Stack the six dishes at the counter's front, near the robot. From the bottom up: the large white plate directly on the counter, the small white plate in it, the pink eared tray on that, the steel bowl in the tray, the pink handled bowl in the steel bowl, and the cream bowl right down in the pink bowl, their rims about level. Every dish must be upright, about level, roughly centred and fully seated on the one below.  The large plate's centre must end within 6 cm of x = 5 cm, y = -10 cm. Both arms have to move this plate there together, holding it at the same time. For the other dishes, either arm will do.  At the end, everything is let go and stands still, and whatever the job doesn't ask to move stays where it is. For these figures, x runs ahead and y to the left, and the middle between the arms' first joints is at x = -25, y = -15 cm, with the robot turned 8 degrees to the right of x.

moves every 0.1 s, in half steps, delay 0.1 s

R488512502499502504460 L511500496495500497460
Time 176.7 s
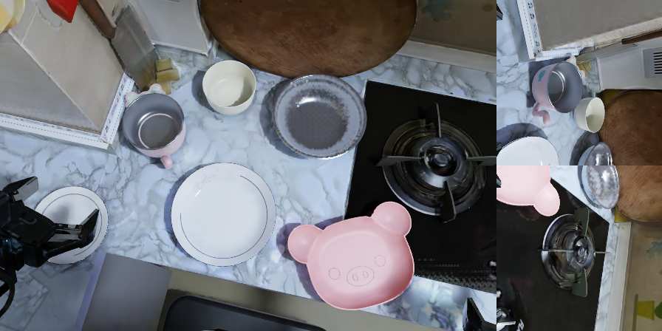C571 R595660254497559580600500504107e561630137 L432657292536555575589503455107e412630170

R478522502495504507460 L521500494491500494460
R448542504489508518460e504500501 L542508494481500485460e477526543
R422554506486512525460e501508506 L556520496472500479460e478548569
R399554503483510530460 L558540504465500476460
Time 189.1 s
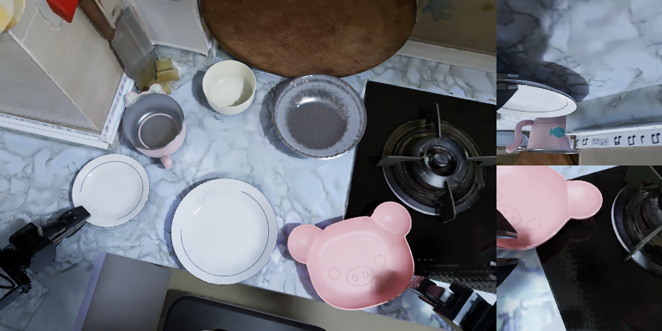C571 R573679255475590537573542446021e613613158 L422691289556547568533412534004e401631181

hold
L499490496
L499480492
L508458478
L518440464
L544432453497508505496
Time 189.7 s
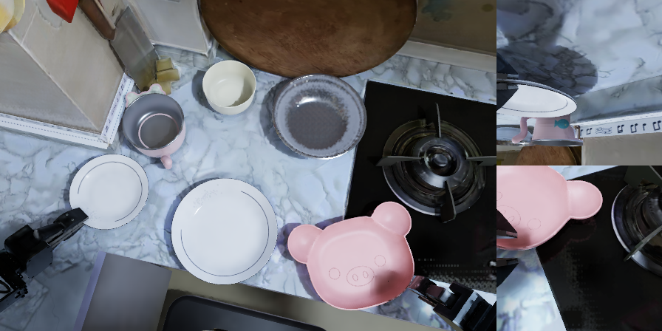C571 R573679255475590537573542446021e613613158 L424683286556547568533412534004e401627176

L566432449493514507496e498444454
L591442455495518507496e495452464
L602458459494520509496
L616472468494520509496
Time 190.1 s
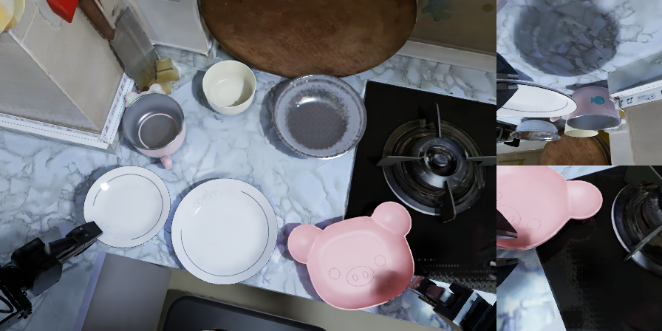C571 R573679255475590537573542446021e613613158 L441672277560554559542416534004e402620170

L620480478495520507496
L622492490495520505496e487520527
L622500498495520507496e482536544
L606508499495522507496
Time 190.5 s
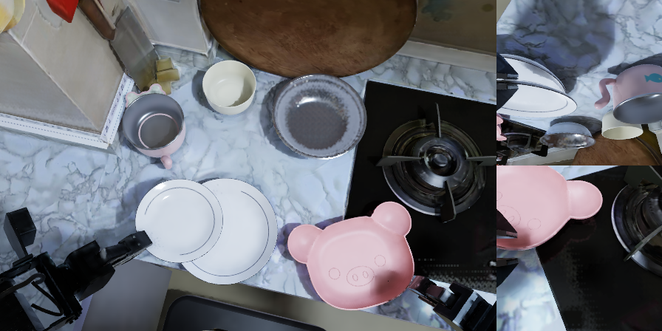C571 R573679255475590537573542446021e613613158 L463672274562562548553421532004e402623173

L590510504496520503496
L554514506498512502496
L529514503498508502496
L509510502
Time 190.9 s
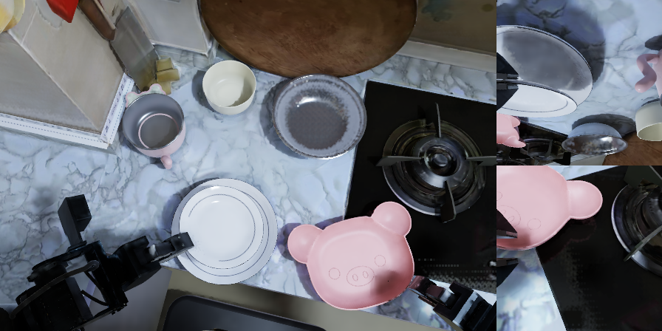C571 R573679255475590537573542446021e613613158 L476675274565564540558424529004e401630180

L503502504
hold
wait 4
L500516500503500495496
L500530502505500493496
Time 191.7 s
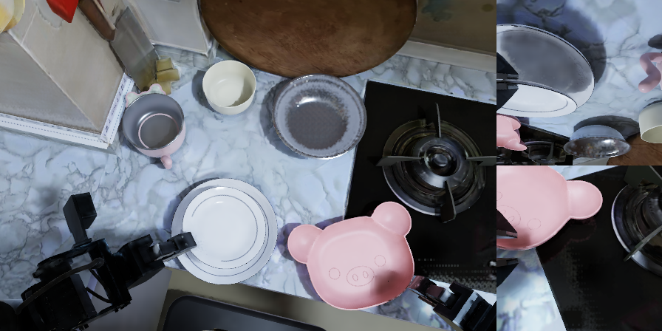C571 R573679255475590537573542446021e613613158 L476677274567563541557422527004e401631181

L500540498
L500540498
L502528500
L502518500
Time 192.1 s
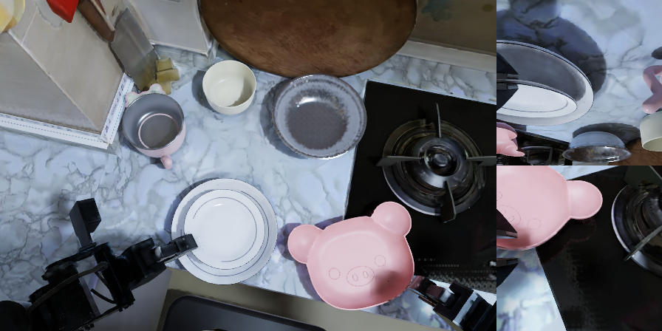C571 R573679255475590537573542446021e613613158 L476684274567562541556422527004e402632181

L504506499
hold
hold
hold
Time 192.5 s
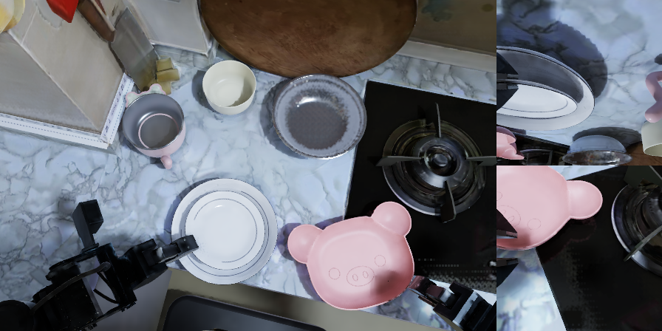C571 R573679255475590537573542446021e613614158 L476685274567562541556422527004e402632181

hold
R496514503500500500506 L500498498500500498514
R494526503500500500506 L498496498500500498508
R489532506500500500505 L489494496500500500505
R488534510 L486492492
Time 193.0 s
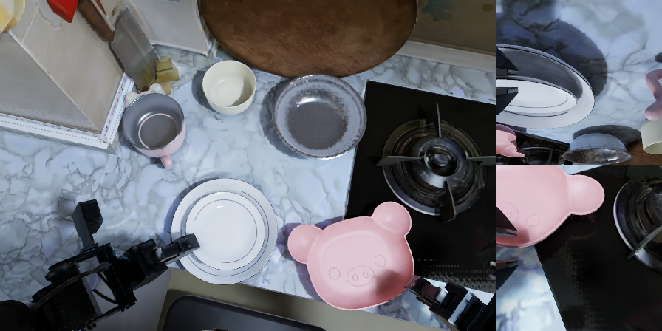C571 R573683255476590537573542446027e612615159 L476684274568561541555421527012e402632181

R488526510 L482488489
R491516508 L479484488
R497506505 L472478493501502504500
L469474496503504506500
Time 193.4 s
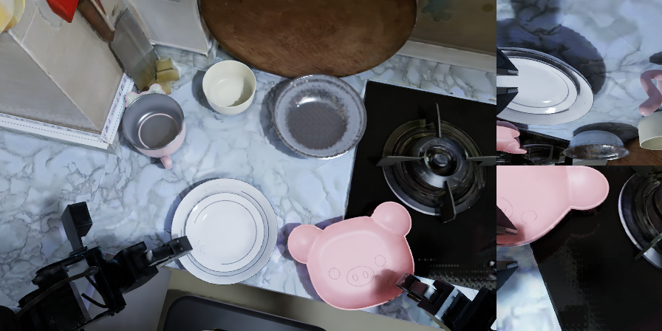C571 R571687256475590536573542446028e612617161 L471679273568561541556421526012e398629181

L473476521512514522500
L482476544519524537500
L491470573528530542500
L496468588530530543500
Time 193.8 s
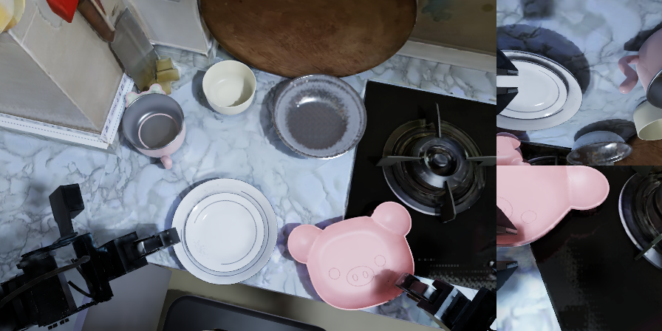C571 R571687256475590537573542446028e612617161 L467675282557572540577436505012e391628196

L502470597528530544500
L505472603528530542500
L504474607526530540500
L504476609526528542500
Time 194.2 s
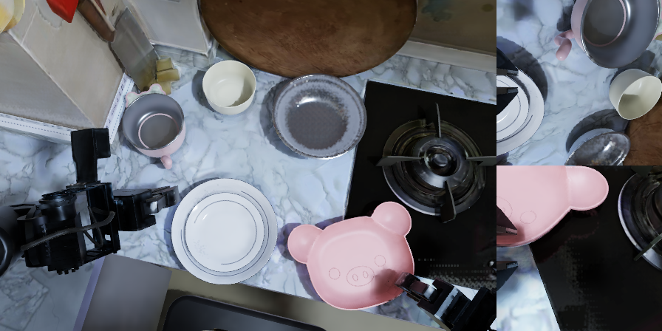C571 R571687256475590537573542446028e612617161 L468671299545579542589459481012e386629221

L504478609528528544500
L506480607528530544500
L505486593526528540500
L506490578525524536500
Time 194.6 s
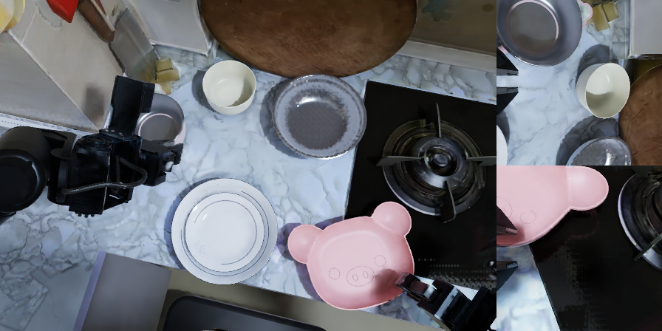C571 R571687256475590537573542446028e612617161 L468669319529582550590494458012e388627245

L507500550517516523500
L507506529511510514500
L502508512503504508500
L502504502
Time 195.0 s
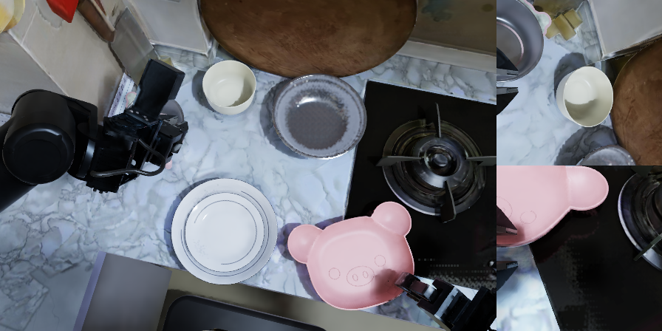C571 R571687256475590537573542446028e612617161 L469669326523581554586509450012e393627254

L498500502
hold
hold
hold
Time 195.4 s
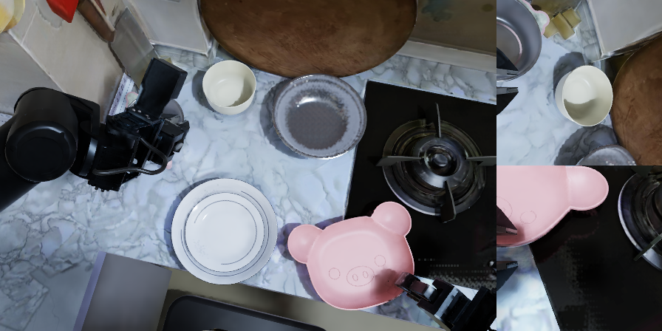C571 R571687256475590537573542446028e612617161 L469669326523581554586509450012e393627255

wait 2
R500500500500500500473
R500500500500500500473
R500500500500500500484
hold
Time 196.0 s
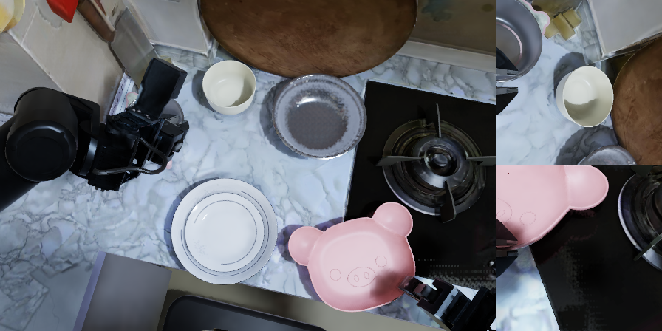C571 R571687256475590537573542446005e613617161 L469669326523581554586509451012e393627255

hold
hold
R500488502
R502476502
R488446512
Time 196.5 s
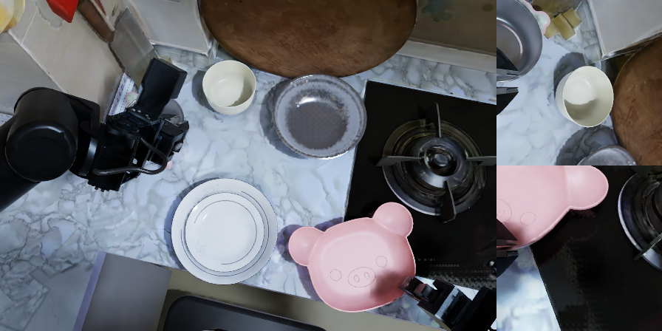C571 R571685257475590537573542446005e613617162 L469669326523581554586509451012e393627255

R475426519
R439428544504486499496
R412438563504474499496
R389456571502464500496
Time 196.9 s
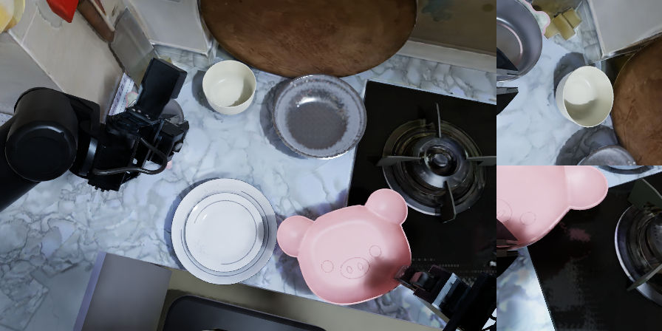C571 R560674262473590533577541451005e616619173 L469669326523581554586509451012e393627255

R386466578504462497496
R371476581504458499496
R355476584507458503496
R358484577507460503496e430552659
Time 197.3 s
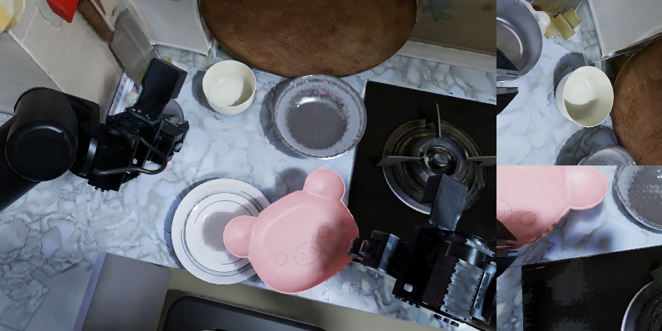C571 R537671275467591524588539472005e611631200 L469669326523581554586509451012e393627255

R366496566504460501496e434522651
R391510549502460500496
R409516537502462500496
R443518521500474500496
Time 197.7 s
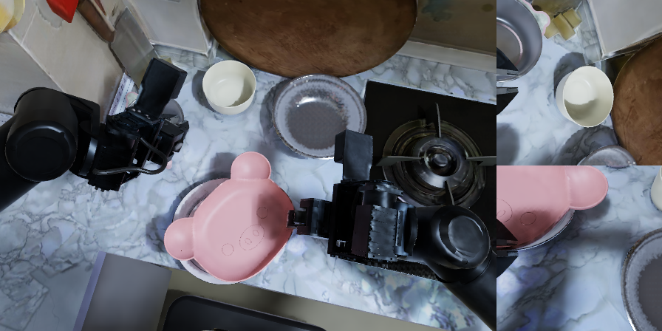C571 R516674284462591515592539497005e600637223 L469669326523581554586509451012e393627255

R469514508500484500496e496478543
R490508502500492500496e510478523
R503502504
hold
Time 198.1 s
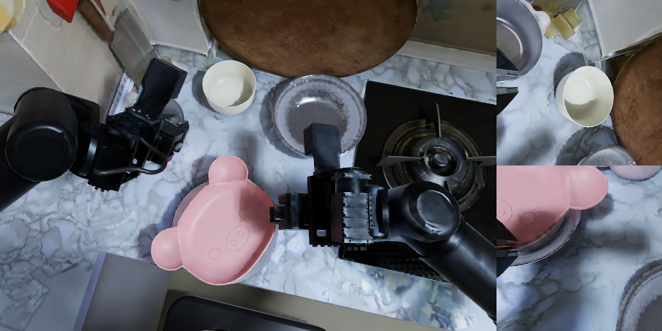C571 R512676285461591512592539503005e597635230 L469669326523581554586509451012e393627255

R498498498
R496498499
R496498499
R498498498
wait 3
R496504503499500496496
R494510503497500492496
R496520503497500494496
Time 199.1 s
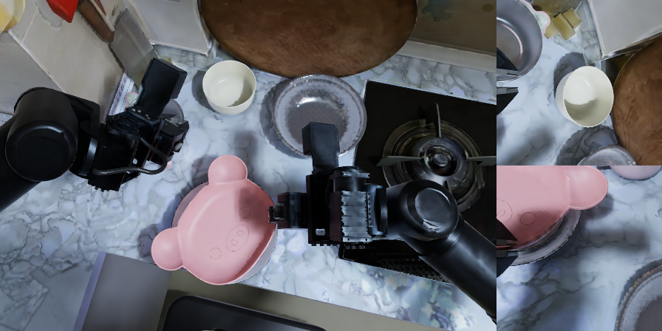C571 R511678285463592511593537503005e596634232 L469669326523581554586509451012e393627255

R499526504e506486513
R502524502e512482512
R509516502
R507508503
